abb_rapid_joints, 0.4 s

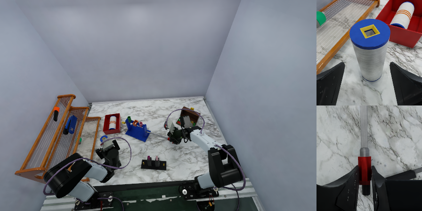R joints 10 82 48 -25 -35 -46, 298 -174 74, 30 64 -71, 90 -43 -1, 20. L joints -40 92 10 67 -70 -11, 293 269 71, 84 53 -8, 53 -85 -4, 77. Camera -111 -68 879, 67 -4 -74, -8 -100 -2
T_ROB_R: MoveAbsJ [9.6,81.9,48.1,-25.3,-34.7,-45.7], vmax, fine, tool0;
T_ROB_R: g_MoveTo 19.9;
T_ROB_L: MoveAbsJ [-39.6,91.9,10.4,67.3,-70.1,-11.1], vmax, fine, tool0;
T_ROB_L: g_MoveTo 77.4;

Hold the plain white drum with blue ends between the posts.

T_ROB_R: g_MoveTo 0.0;
T_ROB_L: MoveAbsJ [-36.3,99.0,11.2,78.3,-66.1,-8.8], vmax, fine, tool0;
T_ROB_L: g_MoveTo 78.4;
